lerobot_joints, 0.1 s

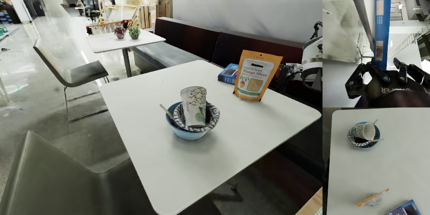R joints -63 83 19 -55 69 102 -45, 642 -411 34, 80 60 -8, 7 5 100, 73. Camera 121 441 422, 71 -37 -60, -48 -88 -4
{"j1.pos": -62.9, "j2.pos": 82.6, "j3.pos": 19.4, "j4.pos": -55.2, "j5.pos": 68.8, "j6.pos": 102.4, "j7.pos": -45.0, "grip.pos": 82}

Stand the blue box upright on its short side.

{"j1.pos": -62.8, "j2.pos": 83.2, "j3.pos": 19.4, "j4.pos": -53.8, "j5.pos": 68.7, "j6.pos": 102.2, "j7.pos": -44.3, "grip.pos": 36}
